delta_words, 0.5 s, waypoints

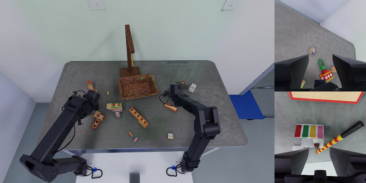R 301 889 568, 32 73 61, -89 0 46, 42. L -345 691 356, -66 65 38, -12 -59 80, 46. Camera 955, 1 83 56, 100 -1 0

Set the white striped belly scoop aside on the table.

R right 17 down 31 away 26 tipaway 0 close 1 L right 0 tipaway 0 open 1
